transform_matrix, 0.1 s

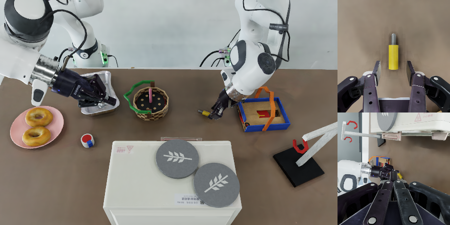R 568 -180 278, 6 85 -52, 8 -53 -85, 0. L 418 181 20, -14 -32 -94, -91 42 -1, 46. Camera 1059 -40 887, -59 4 -80, 2 100 3
right matrix: 0.995 0.083 0.055 0.568 -0.003 -0.527 0.850 -0.180 0.100 -0.846 -0.524 0.278; gripper: 0.000
left matrix: -0.397 -0.907 -0.142 0.418 -0.850 0.422 -0.316 0.181 0.346 -0.005 -0.938 0.020; gripper: 0.046

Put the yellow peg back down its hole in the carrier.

left matrix: -0.402 -0.904 -0.145 0.417 -0.851 0.427 -0.305 0.175 0.338 0.001 -0.941 0.005
